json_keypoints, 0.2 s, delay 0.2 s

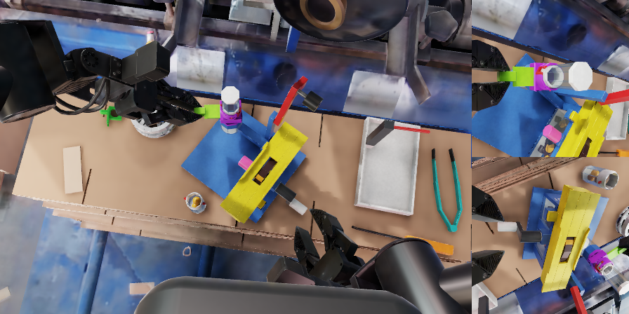R 231 -96 47, 63 22 -74, 75 -41 52, 37. L 416 151 21, 12 -63 -77, -98 -19 0, 14. Camera 148 24 773, 25 4 -97, 16 -99 0
{"right": {"points": [155.7, -123.1, 135.8, 209.8, -84.7, 31.8, 252.9, -108.1, 61.3]}, "left": {"points": [401.4, 227.1, 112.7, 399.2, 148.1, 20.8, 432.5, 154.6, 20.7]}}

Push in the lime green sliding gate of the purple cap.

{"right": {"points": [155.7, -123.2, 135.8, 209.5, -84.5, 31.6, 253.3, -108.3, 61.6]}, "left": {"points": [406.4, 200.1, 112.7, 406.1, 121.6, 20.8, 434.7, 127.0, 20.7]}}
